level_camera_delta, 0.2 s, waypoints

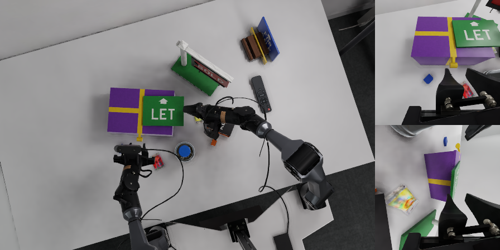R -5 1358 192, -90 41 17, -40 -91 7, 35. L -189 1357 61, 3 77 64, 100 0 -5, 41. Camera 1470, -1 99 10, 100 1 0

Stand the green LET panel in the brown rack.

R492505501500502501502 L500500500500500500499
